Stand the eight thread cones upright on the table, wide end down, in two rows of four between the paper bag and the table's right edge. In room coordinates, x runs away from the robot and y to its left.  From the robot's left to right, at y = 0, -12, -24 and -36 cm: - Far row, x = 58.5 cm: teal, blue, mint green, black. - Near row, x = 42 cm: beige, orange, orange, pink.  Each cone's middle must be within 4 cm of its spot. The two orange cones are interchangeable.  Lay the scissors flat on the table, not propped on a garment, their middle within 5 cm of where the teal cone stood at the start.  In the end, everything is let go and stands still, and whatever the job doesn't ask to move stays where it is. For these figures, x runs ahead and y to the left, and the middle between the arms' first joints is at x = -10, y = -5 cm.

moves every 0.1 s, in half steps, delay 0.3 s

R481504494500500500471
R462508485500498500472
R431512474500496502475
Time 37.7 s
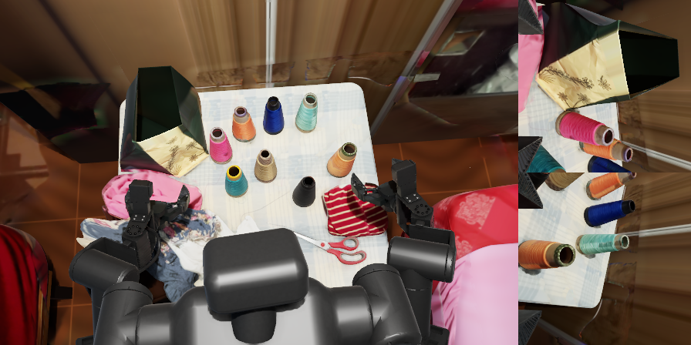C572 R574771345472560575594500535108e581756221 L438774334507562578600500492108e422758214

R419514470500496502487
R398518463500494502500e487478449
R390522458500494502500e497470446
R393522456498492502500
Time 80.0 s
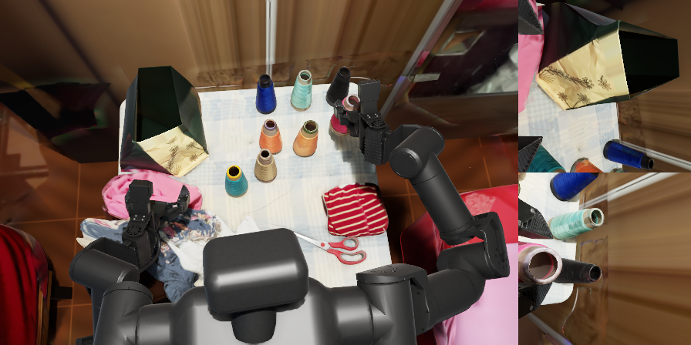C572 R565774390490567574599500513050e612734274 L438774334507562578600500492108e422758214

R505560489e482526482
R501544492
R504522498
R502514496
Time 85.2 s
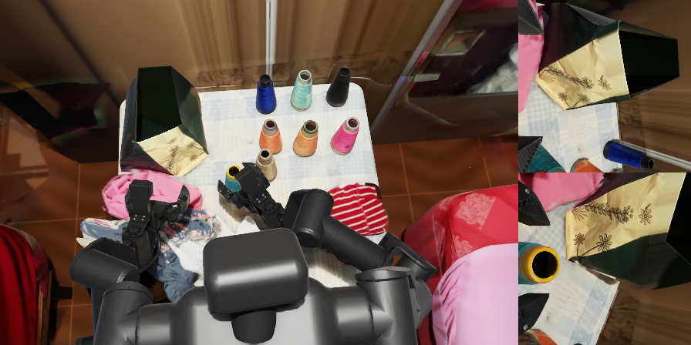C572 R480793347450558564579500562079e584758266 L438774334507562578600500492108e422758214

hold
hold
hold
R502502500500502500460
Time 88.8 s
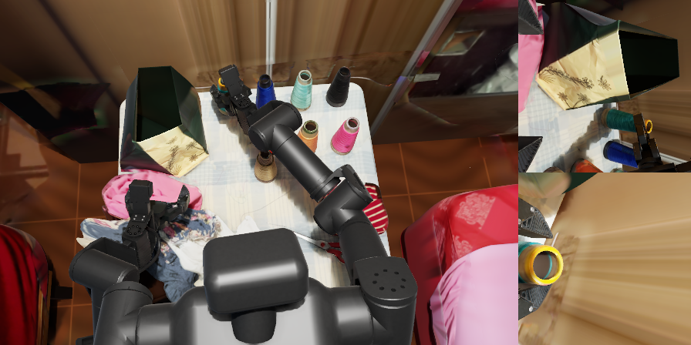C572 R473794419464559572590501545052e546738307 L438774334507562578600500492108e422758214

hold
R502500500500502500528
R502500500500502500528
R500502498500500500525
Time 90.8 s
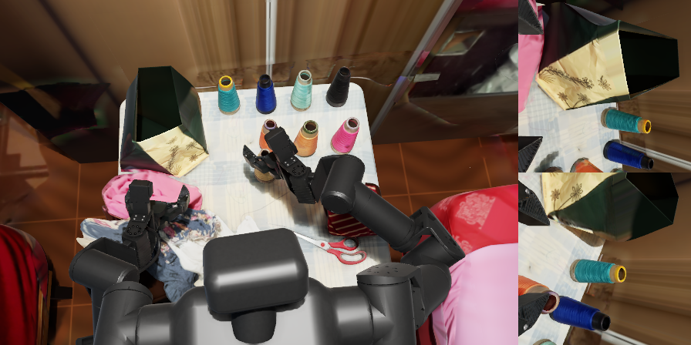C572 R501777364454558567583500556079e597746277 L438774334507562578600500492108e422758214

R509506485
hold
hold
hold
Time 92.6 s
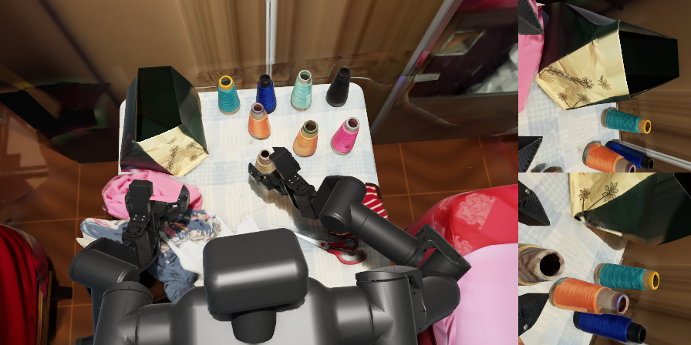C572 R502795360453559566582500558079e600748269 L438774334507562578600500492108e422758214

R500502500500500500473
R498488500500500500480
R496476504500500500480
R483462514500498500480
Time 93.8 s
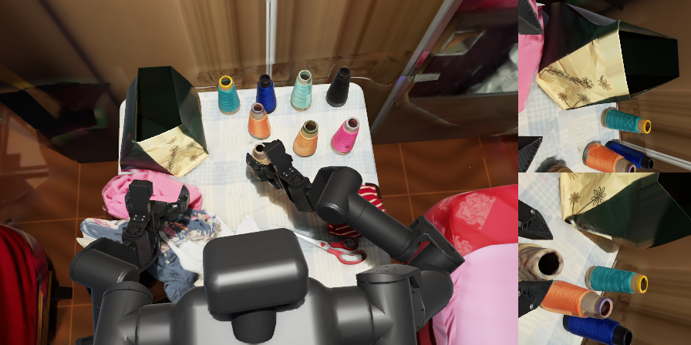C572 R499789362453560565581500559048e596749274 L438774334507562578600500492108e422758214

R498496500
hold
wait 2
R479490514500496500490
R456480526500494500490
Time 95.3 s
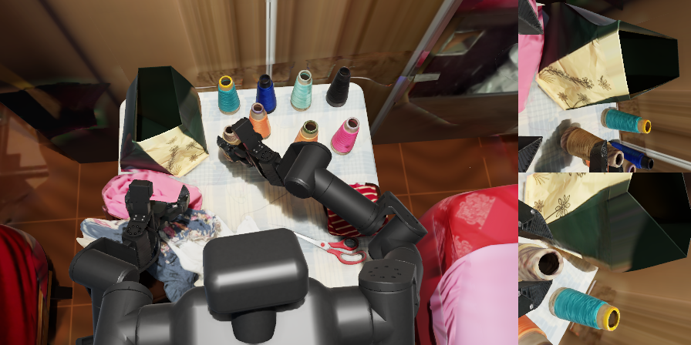C572 R476790376446558561575500566048e578750289 L438774334507562578600500492108e422758214

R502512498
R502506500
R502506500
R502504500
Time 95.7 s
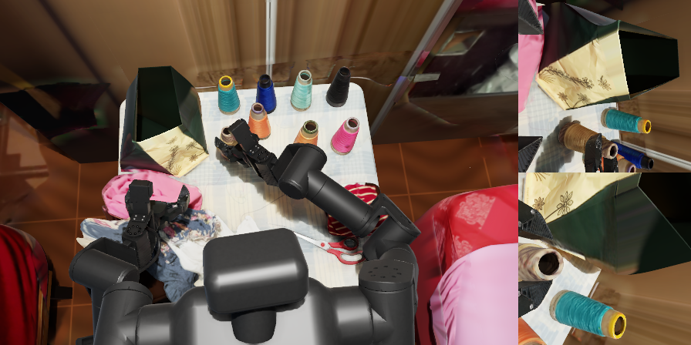C572 R475794377446559560575500566048e575751289 L438774334507562578600500492108e422758214

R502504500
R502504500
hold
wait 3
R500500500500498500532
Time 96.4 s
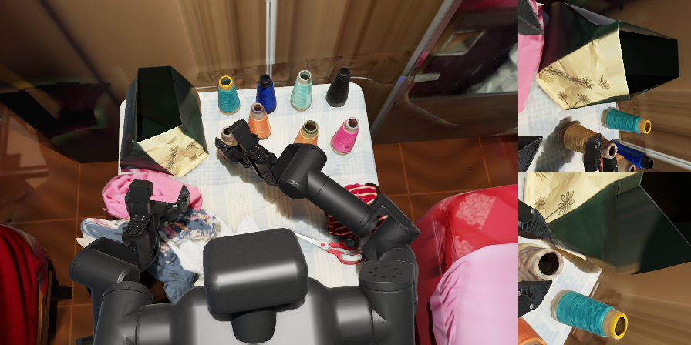C572 R475795377446559560575500566048e575751289 L438774334507562578600500492108e422758214

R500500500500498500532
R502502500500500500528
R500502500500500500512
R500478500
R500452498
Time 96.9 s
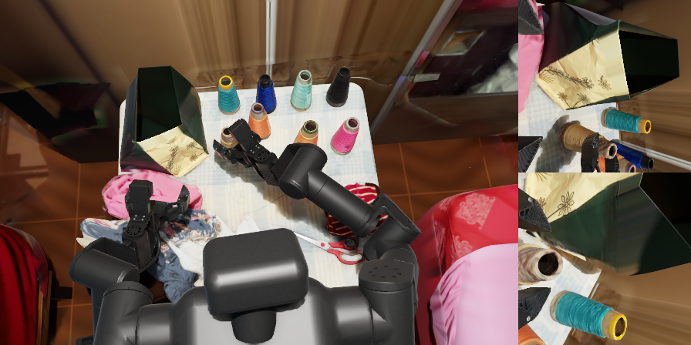C572 R475795377446559560574500567067e575751289 L438774334507562578600500492108e422758214

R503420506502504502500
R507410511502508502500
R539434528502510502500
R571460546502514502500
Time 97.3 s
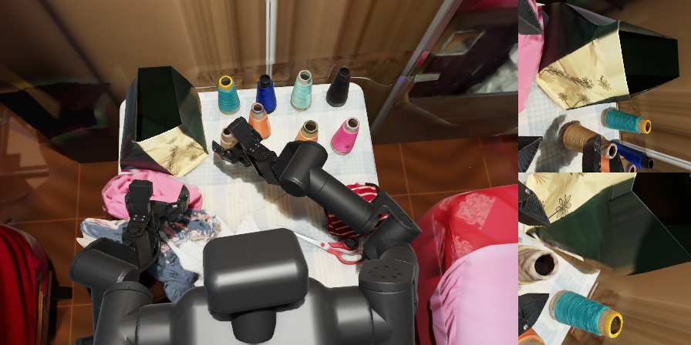C572 R475792376446560560574500567079e576751289 L438774334507562578600500492108e422758214

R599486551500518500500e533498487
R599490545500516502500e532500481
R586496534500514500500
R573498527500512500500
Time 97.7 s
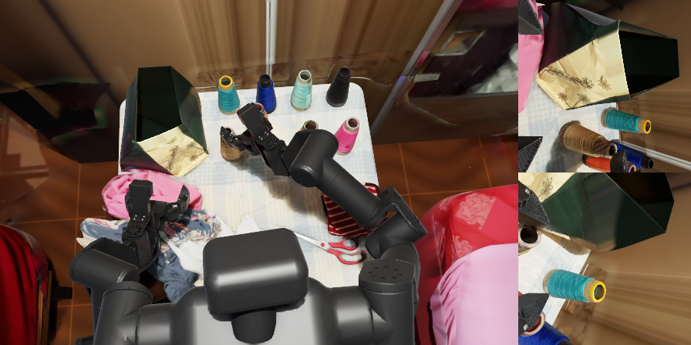C572 R485779383452559565580500560079e578749291 L438774334507562578600500492108e422758214

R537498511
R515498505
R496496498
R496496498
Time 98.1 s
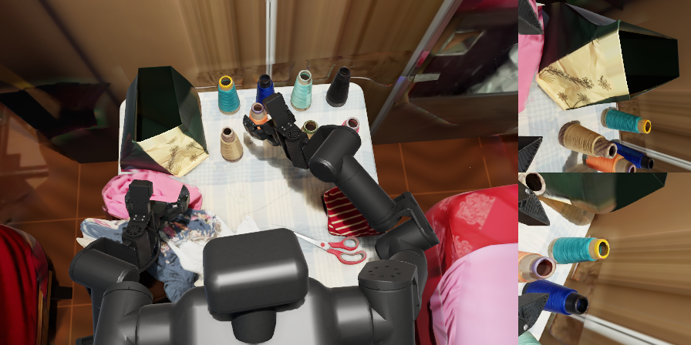C572 R501779390458559569585500552079e583749288 L438774334507562578600500492108e422758214

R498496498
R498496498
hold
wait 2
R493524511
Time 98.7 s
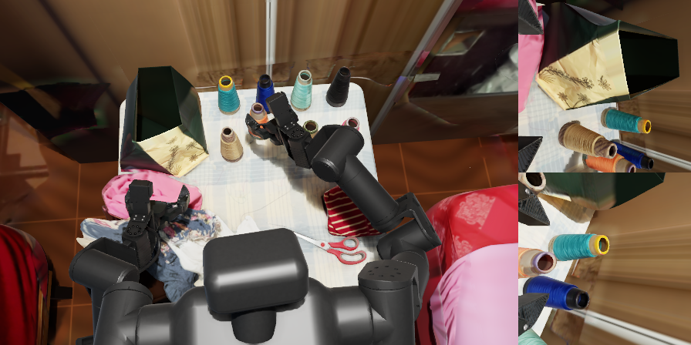C572 R502778390458559569585500552079e584748288 L438774334507562578600500492108e422758214

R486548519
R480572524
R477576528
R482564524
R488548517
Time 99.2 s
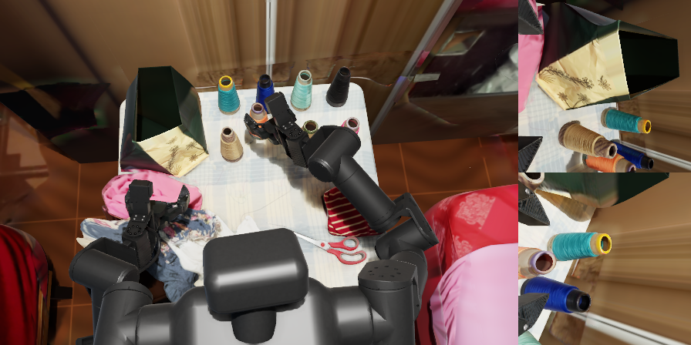C572 R500784393457558569585500552079e582749288 L438774334507562578600500492108e422758214

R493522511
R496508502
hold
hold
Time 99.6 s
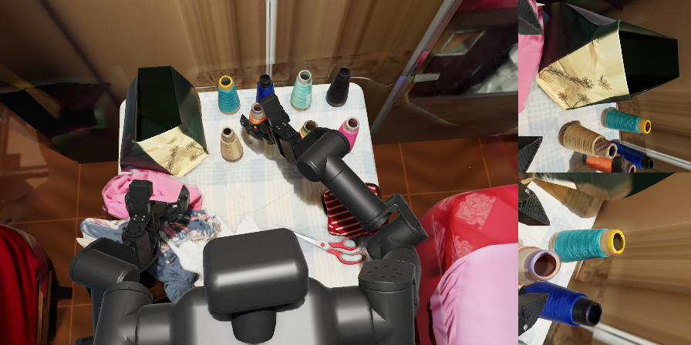C572 R497795397457559569585501552079e578750289 L438774334507562578600500492108e422758214

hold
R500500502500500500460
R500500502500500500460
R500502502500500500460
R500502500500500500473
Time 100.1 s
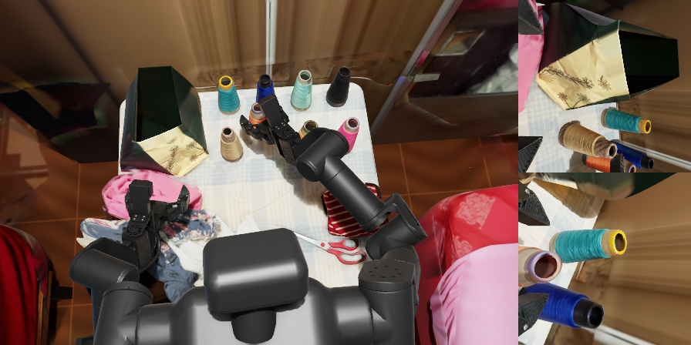C572 R497795397457559569585501552076e578750290 L438774334507562578600500492108e422758214

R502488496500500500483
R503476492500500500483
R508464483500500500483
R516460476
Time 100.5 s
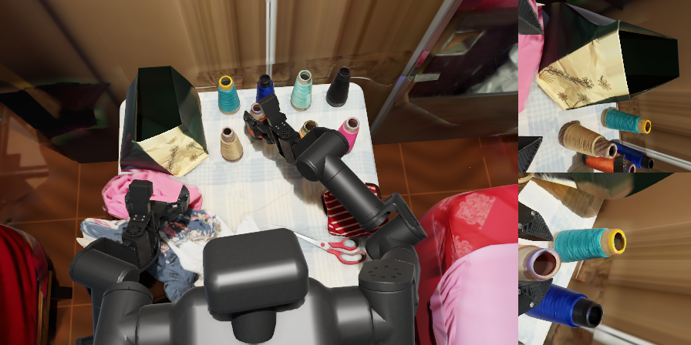C572 R497795397458559569585500552045e578750290 L438774334507562578600500492108e422758214

R511474485
R506488495
hold
hold
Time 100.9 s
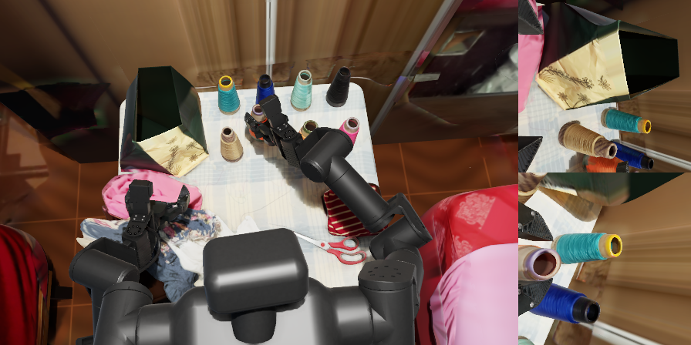C572 R498790393458559569585500552045e580750289 L438774334507562578600500492108e422758214

R502498502
R502498502
hold
hold
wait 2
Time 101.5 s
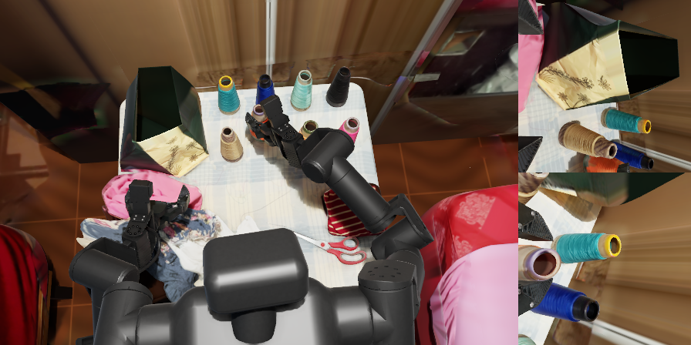C572 R498789393458559569585500552045e581750288 L438774334507562578600500492108e422758214

R510490479
R518480460
R527498447
R531518445500502500490
R526538453
R517542466
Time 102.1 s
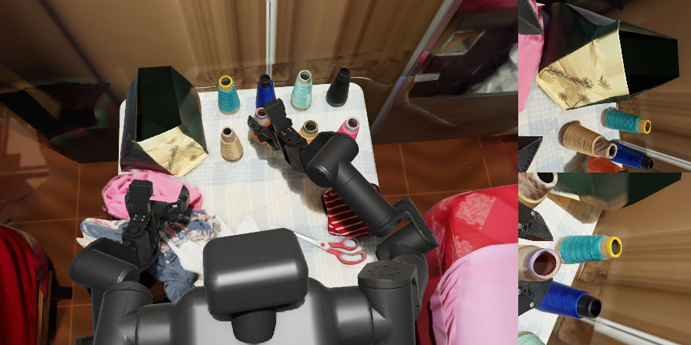C572 R501786388458559569585500552045e584750285 L438774334507562578600500492108e422758214

R508536483
R503532490
R502518496
R502512498e493506493
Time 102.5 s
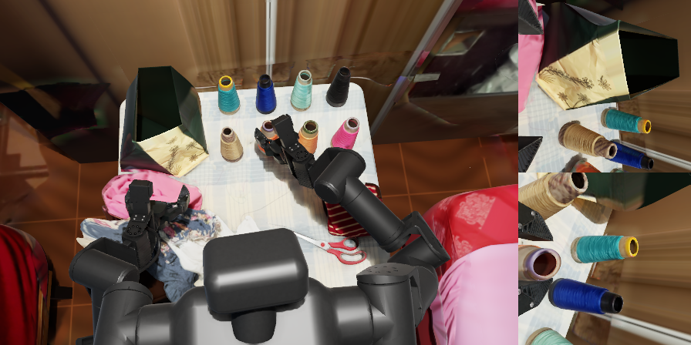C572 R505792381458558570586501551045e589751277 L438774334507562578600500492108e422758214

R502504500e493506495
R500502498
hold
hold
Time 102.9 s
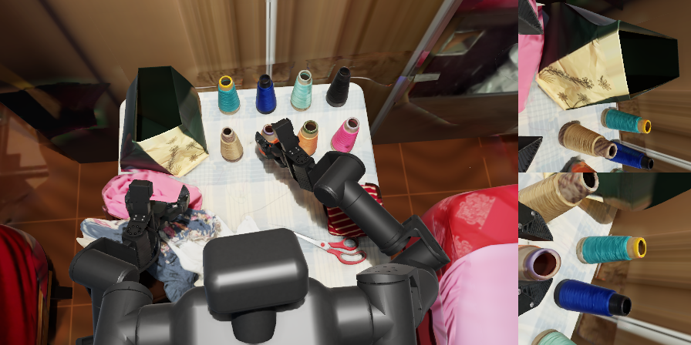C572 R505795380458559569586501551045e589752276 L438774334507562578600500492108e422758214

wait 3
R500502500500500500525
R500502500500500500525
R500502500500500500521
R500502500500500500509
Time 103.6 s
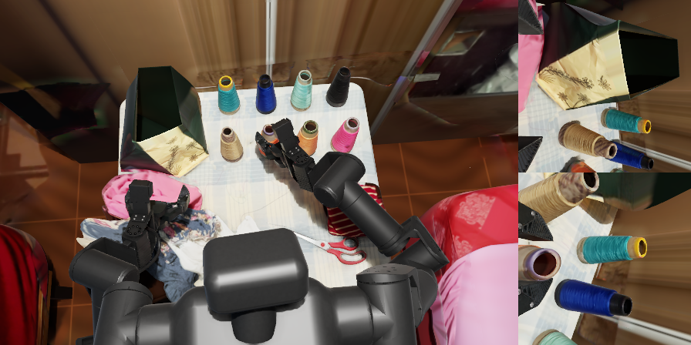C572 R505795380458559569586501551045e589753275 L438774334507562578600500492108e422758214

R512502479
R524500458
R544504430495492492500
R554506413491484487500
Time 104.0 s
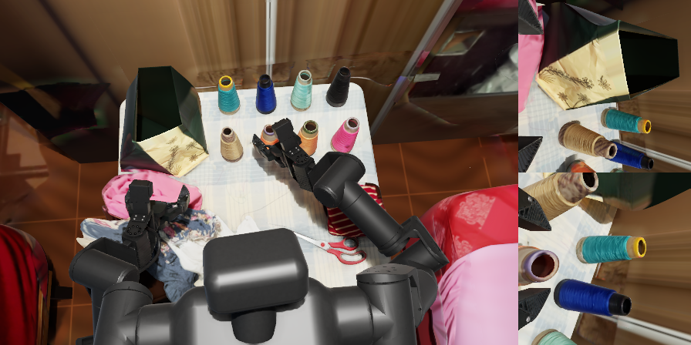C572 R506795379458558569586500551069e590752275 L438774334507562578600500492108e422758214

R567512397488474479500
R572516387486468475500
R575522384483466473500e580428470
R573524385483466471500e570426473
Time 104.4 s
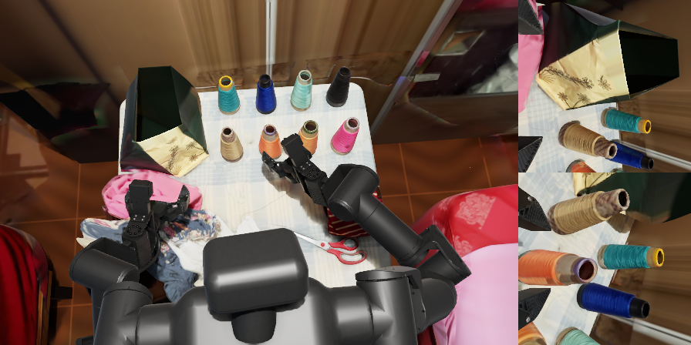C572 R513796364456564563581498559069e601747268 L438774334507562578600500492108e422758214

R574530387483466471500
R571534385483466473500
R573542385483466473500
R569546381483466473500
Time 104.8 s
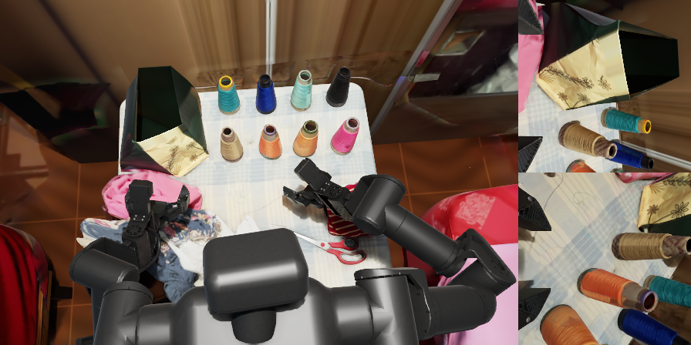C572 R527800341456578544563493577069e616733263 L438774334507562578600500492108e422758214

R567554385481466472500e524444494
R565558385481466474500e513464493
R557558400484470475500
R550560409484472479500
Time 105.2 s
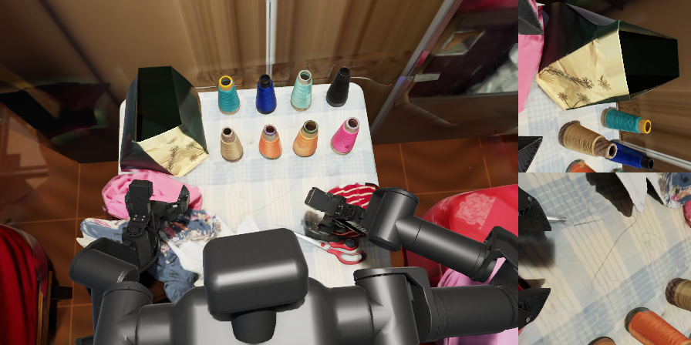C572 R541808318463590524541493591069e625717262 L438774334507562578600500492108e422758214

R530556435487478485500
R526554457489484485500
R512532481495492492500
R503510494
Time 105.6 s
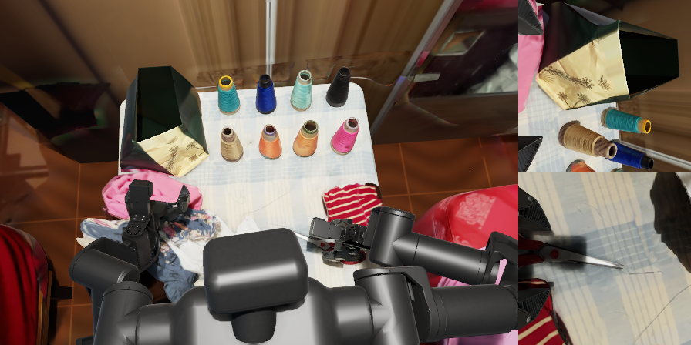C572 R550818301473596509522497598069e627713260 L438774334507562578600500492108e422758214

R504500504
R504502502
hold
hold
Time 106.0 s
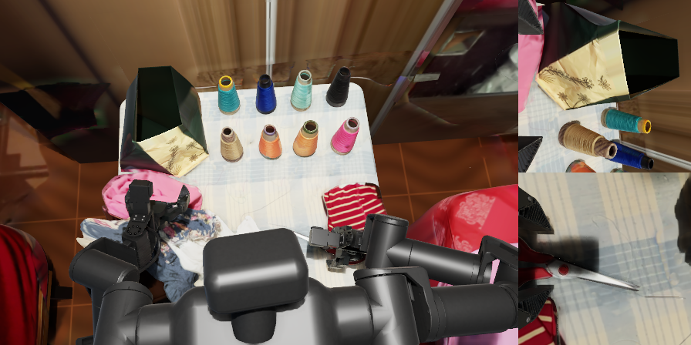C572 R553825296479598503514500599069e626717260 L438774334507562578600500492108e422758214

hold
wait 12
R502502500500500500474
R504506498500500500474
R504510498500500500480
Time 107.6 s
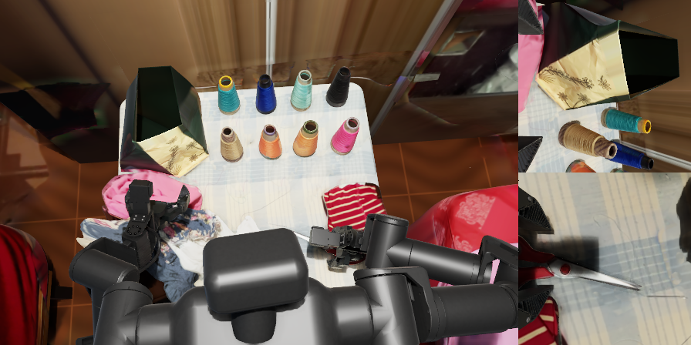C572 R553825296479598503515500599069e626717260 L438774334507562578600500492108e422758214

R503514494498500500492
R503516490
R503516490
R501516492
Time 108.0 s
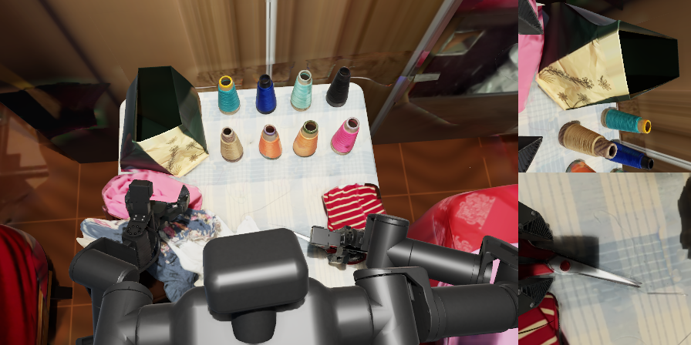C572 R554826297479598504514499599045e626717260 L438774334507562578600500492108e422758214

R500500500500500500500
hold
hold
R502498498
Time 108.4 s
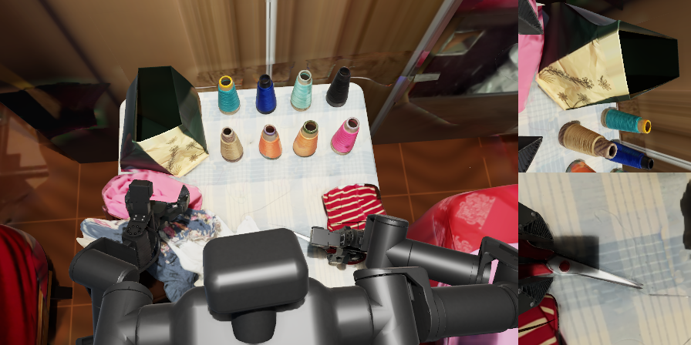C572 R554827297478598504514499599044e625717260 L438774334507562578600500492108e422758214

R502496498
R502498496
R500496498
R500492498
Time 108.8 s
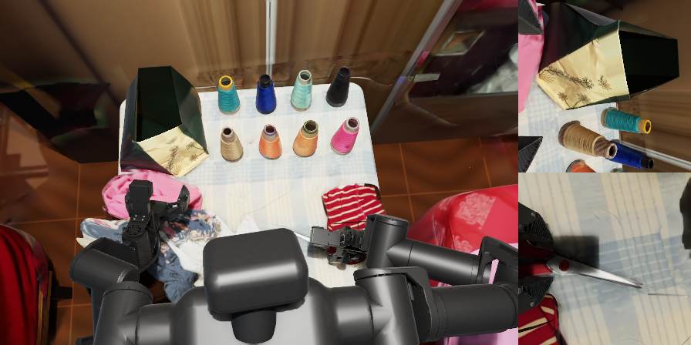C572 R554827297478598504514499599044e625717260 L438774334507562578600500492108e422758214

R500494498
hold
hold
hold
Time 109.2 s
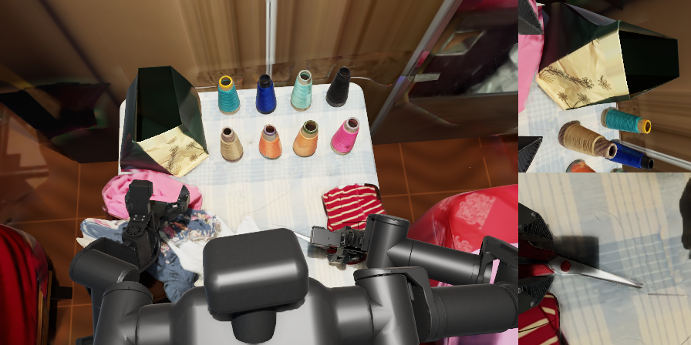C572 R554826297478598504514499599044e626717260 L438774334507562578600500492108e422758214

R500498502
R501500506498500498500
R501502506
R499506506
R500508500
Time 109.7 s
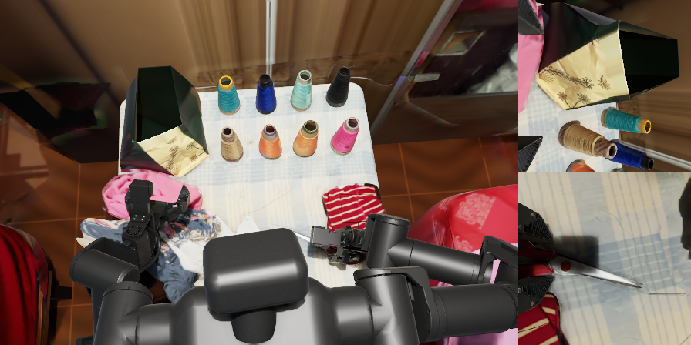C572 R554826297479598503514500599044e626717260 L438774334507562578600500492108e422758214

R500508500
R500508500
R500510500
R500500500
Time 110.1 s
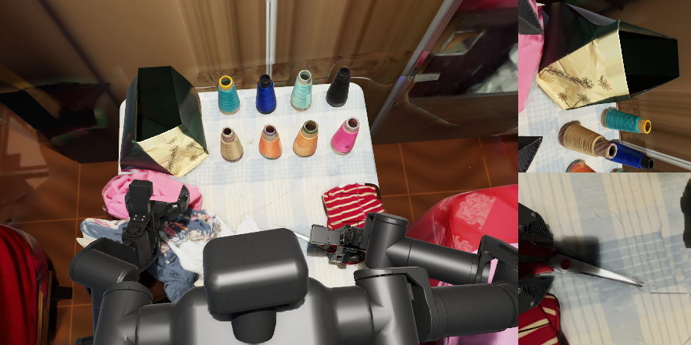C572 R554827298479598503514500599044e625718260 L438774334507562578600500492108e422758214

hold
hold
hold
R500496500
